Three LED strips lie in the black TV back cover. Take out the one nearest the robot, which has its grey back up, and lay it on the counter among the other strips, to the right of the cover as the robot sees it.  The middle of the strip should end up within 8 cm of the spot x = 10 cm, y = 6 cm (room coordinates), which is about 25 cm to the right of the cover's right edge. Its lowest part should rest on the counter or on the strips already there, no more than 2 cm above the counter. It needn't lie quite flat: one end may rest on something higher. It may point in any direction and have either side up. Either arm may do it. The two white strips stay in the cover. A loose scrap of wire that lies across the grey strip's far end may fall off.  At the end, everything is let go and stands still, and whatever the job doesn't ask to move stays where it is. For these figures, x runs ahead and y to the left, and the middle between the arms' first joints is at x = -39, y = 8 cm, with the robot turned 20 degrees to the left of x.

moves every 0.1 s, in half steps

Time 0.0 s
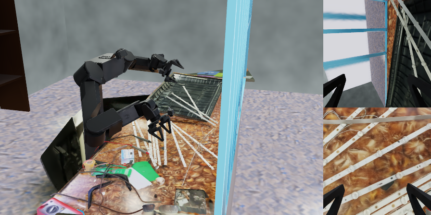C521 R505684624552583479463499407099e422658593 L526637744585541467462591515100e491633837

R493482492500506500500 L503508497496496508500
R485466488502510499500 L507510491493494515500
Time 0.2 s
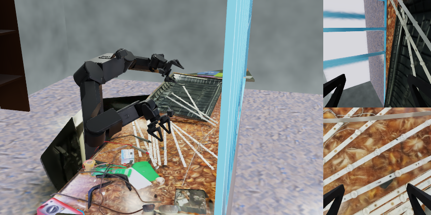C521 R503684623550584478460500408099e422657592 L526638744584543468459590513100e491633837

R479444469499514498500 L513526483489486529485
R468428456497516497500e489410464 L521540476485480541486
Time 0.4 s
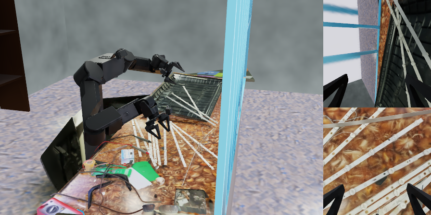C521 R501679620548584476454501411099e422652590 L527642744580553471446584507088e493635834

R456432441497518497500e472394457 L525548463481478549480e547496458
R444438437494518500500 L531550468481472555488e541468466
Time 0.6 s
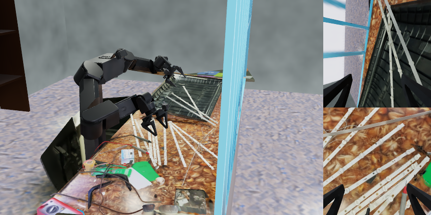C521 R496672613547583471447500415099e419643586 L528648740570566473430572495075e497635831

R436460434496522499500 L533552473484472557480
R439476435497520499500 L534556471482472557488
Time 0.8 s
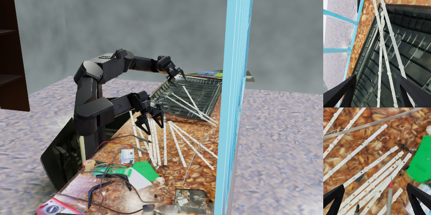C521 R491669606545583466441499419099e413637584 L530653738557578475418555484061e500633828

R435484430500522500500 L533556467481472555481
R427492426501524502500e417450487 L534556469483472555488e528500467
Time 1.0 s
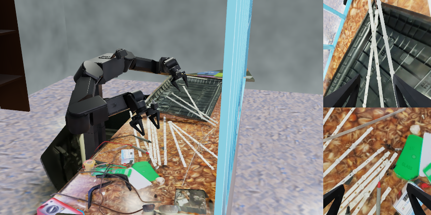C521 R485667599542583463434500425099e405634582 L532659735542587474410535473049e503634825

R432496433501522502500e423448491 L530552470483474553483e526492472
R437486435496518501500 L534544477488474545490
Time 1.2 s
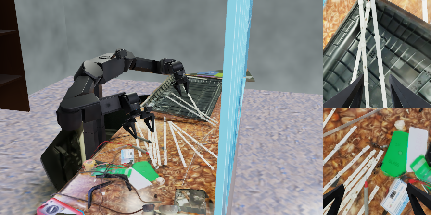C521 R478667592539583459428499430099e398629582 L533665734526593473408515463037e505634823

R452486449499516498500 L529524479490480531491
R454498459501514502500 L520516480492490520500
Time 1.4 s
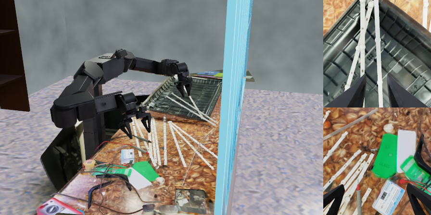C521 R474665586537582457425500434099e392627582 L535667732519594472410506458032e506635821

R466500470501510504500 L512508487493494511500e513470493
R474498473501508502500 L511506490496494508500e511460496
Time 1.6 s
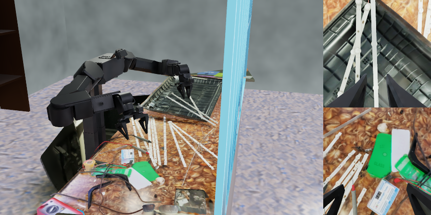C521 R471665584536582456423500436099e389626582 L535670729514594469410499457031e507634820

R485500486 L510500503
R487504494 L515492505
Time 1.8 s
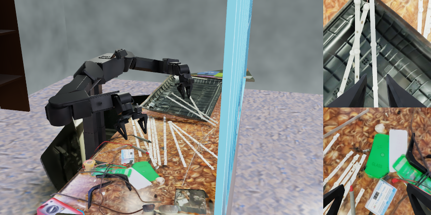C521 R470665583536582456422500437099e388625582 L535669729514594469410499457031e508632820

R493504498 L510496505
R494504500 L510496503
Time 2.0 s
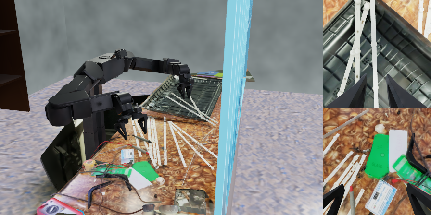C521 R470665583536582456422500437099e388626582 L535669729514594469410499457031e508631820

R494504500 L510496503
R495502498 L507496502
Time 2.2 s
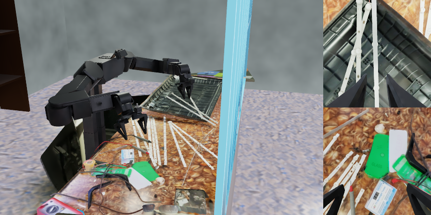C521 R470665583536582456422500437099e388625582 L536669729514594470410499456031e508631820

R496502499 L503496503
R496502499
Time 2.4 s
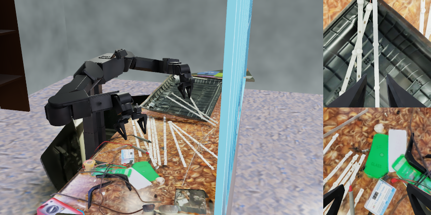C521 R470665583535582456422500437099e388625582 L536669730515594470410500456031e508631820

hold
hold
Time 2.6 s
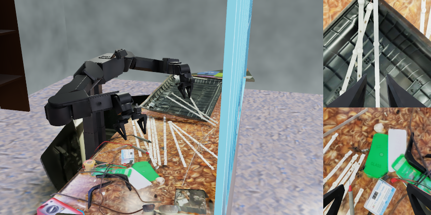C521 R470665583535583456422499437099e388625582 L536669730515594470410500456031e508631820

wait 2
L499518496
L499536496500498500500
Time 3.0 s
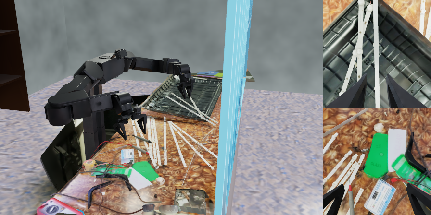C521 R470665583535583456422499437099e388625582 L537669729516594469411500455031e508631820

L499558496
L494574496501498502500e504506494
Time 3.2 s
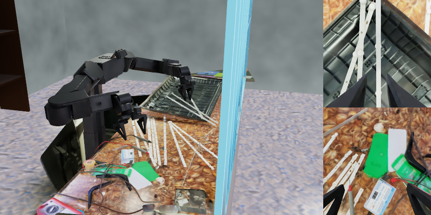C521 R469665583535583456422499437099e387625582 L537674729517593468411500454031e508632820

L492574496e504502492
L492564503
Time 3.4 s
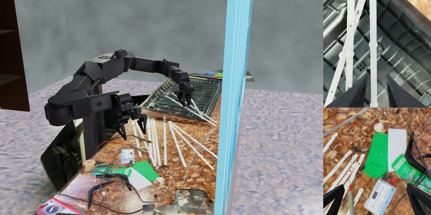C521 R469665583535583456422499437099e387625582 L536682728515594469411499454031e508633819

L501544504
L499542503
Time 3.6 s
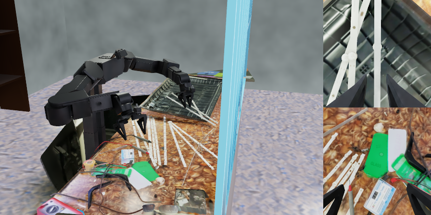C521 R469665583535583456422499437099e387625582 L537684728517593468412500453031e508633819

L494538502
L496526499
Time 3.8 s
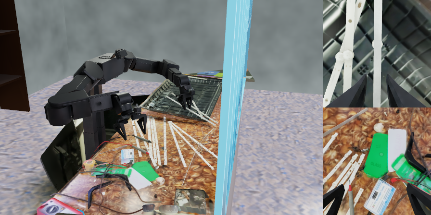C521 R469665583535583456422499437099e387625582 L537687729516594469412500453031e508634819

L497514497500500500475
L495514498501502502475
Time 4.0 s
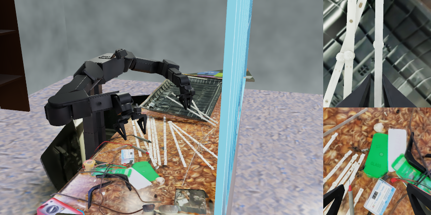C521 R469665583535583456422499437099e387625582 L537687729517594469412500453014e508634819

L494512496501502502488e504496494
L497510497e504494494
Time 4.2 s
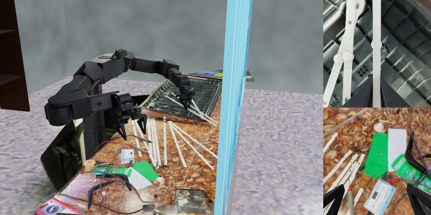C521 R469665583535583456422499437099e387625582 L537687728517593468412500453011e508634819

L496504489
L502492480500502500500
